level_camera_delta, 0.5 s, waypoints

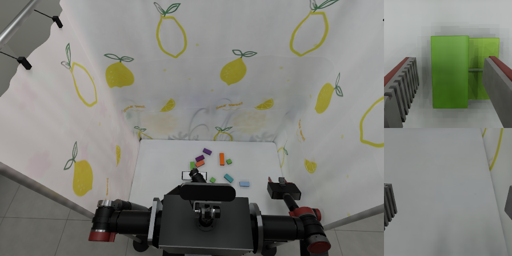R 455 1183 434, 5 63 77, 100 -1 -6, 70. L -10 1282 482, 1 96 27, 100 0 -3, 43. Camera 1337, -2 83 56, 100 2 0

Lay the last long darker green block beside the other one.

R500500500500500500500 L498479519498486497527
